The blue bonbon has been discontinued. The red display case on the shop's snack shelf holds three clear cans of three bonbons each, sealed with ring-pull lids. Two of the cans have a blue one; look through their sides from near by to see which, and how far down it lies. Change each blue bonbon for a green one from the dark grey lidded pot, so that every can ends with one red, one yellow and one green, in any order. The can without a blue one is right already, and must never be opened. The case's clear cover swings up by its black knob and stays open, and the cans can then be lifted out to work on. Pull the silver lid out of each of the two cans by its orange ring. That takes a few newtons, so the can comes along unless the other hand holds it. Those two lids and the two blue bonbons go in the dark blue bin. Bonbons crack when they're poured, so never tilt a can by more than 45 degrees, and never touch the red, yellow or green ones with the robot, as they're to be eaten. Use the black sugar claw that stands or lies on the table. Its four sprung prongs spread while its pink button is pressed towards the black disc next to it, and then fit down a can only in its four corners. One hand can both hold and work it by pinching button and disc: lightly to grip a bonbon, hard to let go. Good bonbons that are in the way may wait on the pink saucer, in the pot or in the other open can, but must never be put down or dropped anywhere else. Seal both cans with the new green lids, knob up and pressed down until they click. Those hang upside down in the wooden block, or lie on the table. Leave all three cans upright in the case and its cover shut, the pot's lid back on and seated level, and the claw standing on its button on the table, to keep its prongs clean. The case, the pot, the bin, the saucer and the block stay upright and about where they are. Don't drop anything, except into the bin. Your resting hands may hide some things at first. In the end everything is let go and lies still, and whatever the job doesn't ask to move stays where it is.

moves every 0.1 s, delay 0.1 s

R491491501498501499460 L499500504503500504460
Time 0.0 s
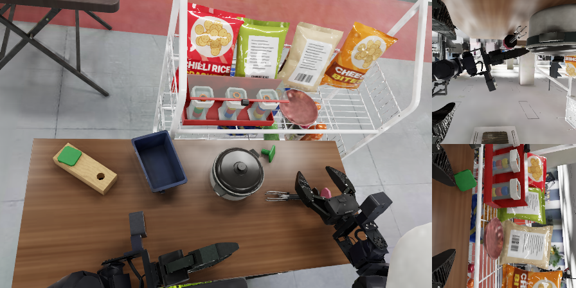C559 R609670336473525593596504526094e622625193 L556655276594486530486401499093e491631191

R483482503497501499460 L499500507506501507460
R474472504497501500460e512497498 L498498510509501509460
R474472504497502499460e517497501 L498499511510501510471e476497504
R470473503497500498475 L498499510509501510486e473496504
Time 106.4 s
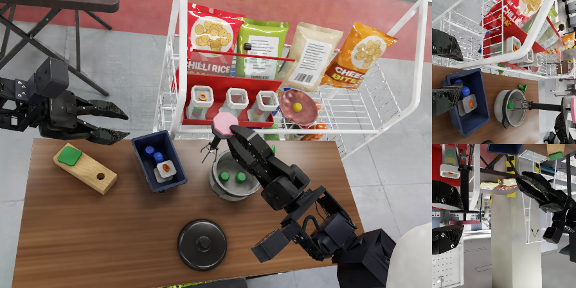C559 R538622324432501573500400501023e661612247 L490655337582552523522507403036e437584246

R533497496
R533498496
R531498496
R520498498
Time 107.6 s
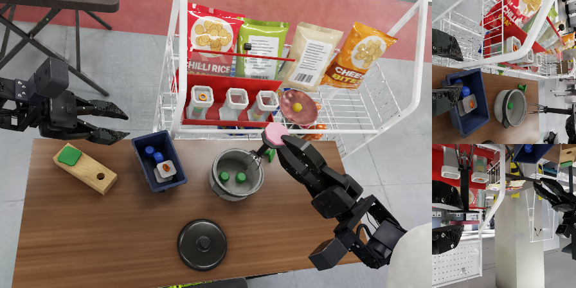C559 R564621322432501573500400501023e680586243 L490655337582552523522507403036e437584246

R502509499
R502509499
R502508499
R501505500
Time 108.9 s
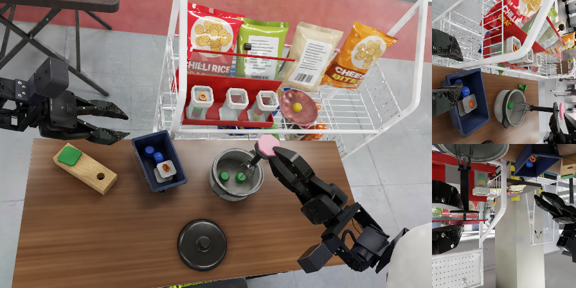C559 R565633321432501573500400501023e678592242 L490655337582552523522507403036e437584246

R500514500
R500511499
R500509499
R500508499
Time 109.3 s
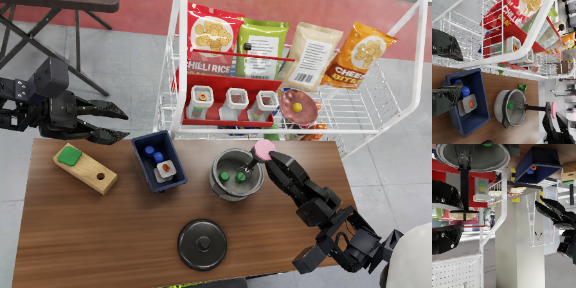C559 R565639322432501573500400502023e676595241 L490655337582552523522507403036e437584246

R499508499
R500508500
R500508500
R500505500
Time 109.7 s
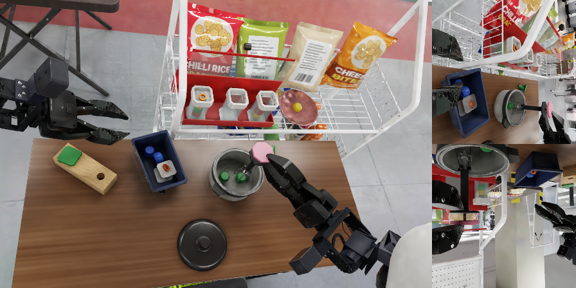C559 R565642321432501573500400502023e675597241 L490655337582552523522507403036e437584246

R499502500
hold
hold
hold
R500499500500500500514
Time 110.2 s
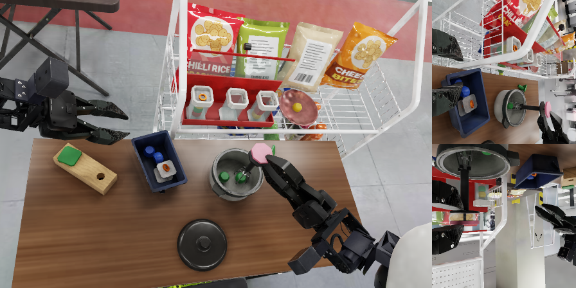C559 R565643322432501573500400502023e675597241 L490655337582552523522507403036e437584246

hold
hold
R500500500500500500494
R501501500500500499491
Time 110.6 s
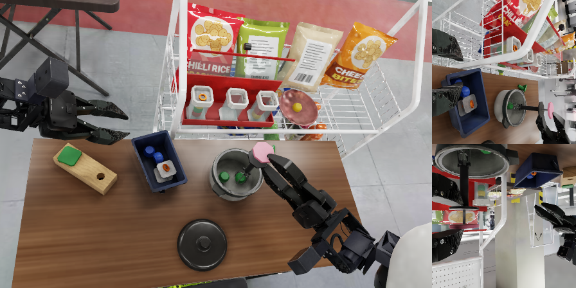C559 R565643321432501573500400502036e675597241 L490655337582552523522507403036e437584246

R501501500500500499491
R500500500500500500494
hold
hold
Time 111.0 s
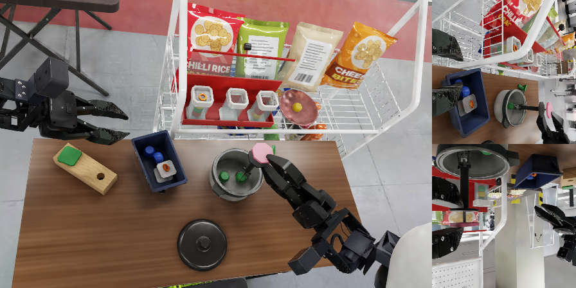C559 R565643321432501573500400502030e675596241 L490655337582552523522507403036e437584246

hold
R500485500500500500507
R500470500
R500451501
R500441500
R497448510
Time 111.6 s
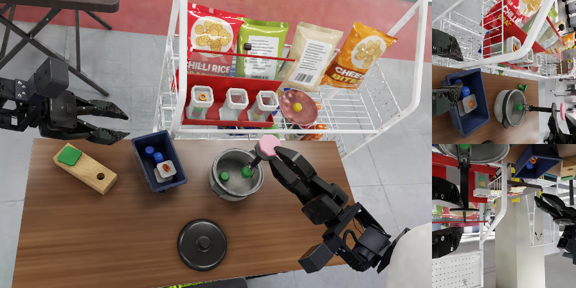C559 R565630321432502573499400502030e678591242 L490655337582552523522507403036e437584246

R494460520501501501500
R494474529
R494481532501502500500
R495487534
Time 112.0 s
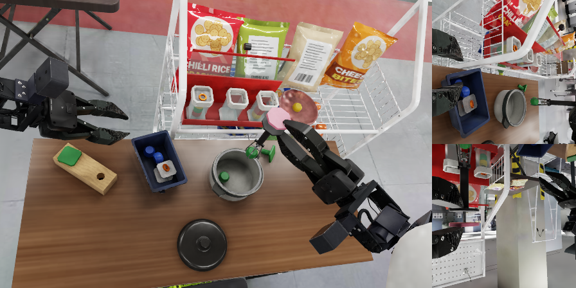C559 R563617329433502574500400503030e679587246 L490655337582552523522507403036e437584246

R495488534
R496490536e489516508
R496491536e488517509
R498491536501502501500
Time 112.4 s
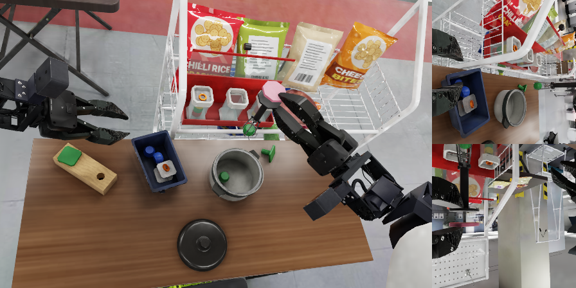C559 R561614341433502574499400503030e676592249 L490655337582552523522507403036e437584246

R497492536
R496492536
R497493534
R499494523
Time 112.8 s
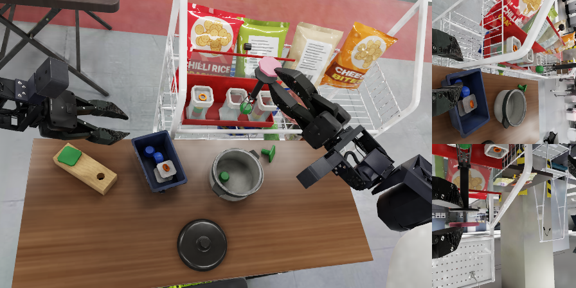C559 R559612356434502575500400502030e670597255 L490655337582552523522507403036e437584246

R499495519501501499500
R498497518
R498497518
R498498515
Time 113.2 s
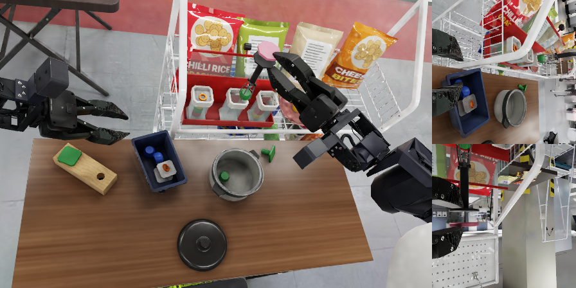C559 R558610364435501576500400501030e667599259 L490655337582552523522507403036e437584246

R499499509
R500503505
R500507503
R500508503
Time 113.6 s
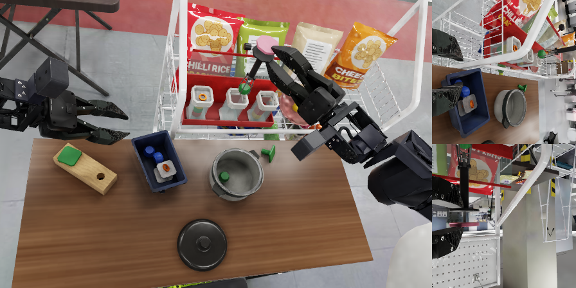C559 R558610367435502576499400501030e665600261 L490655337582552523522507403036e437584246

R499507503
R499506504
R499505503
R500503502
